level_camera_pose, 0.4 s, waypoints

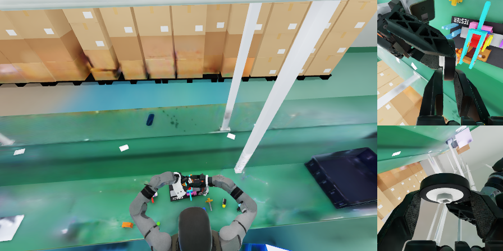R -3 884 352, -98 18 8, -16 -47 -87, 58. L -22 868 348, 55 79 26, -78 60 -19, 12. Camera 1129, -1 75 66, 100 1 0
R499721338402518508484453413058 L495717337555579526422560481012

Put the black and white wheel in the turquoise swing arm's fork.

R499721338402517507485453413069 L495717337555580526422560481000
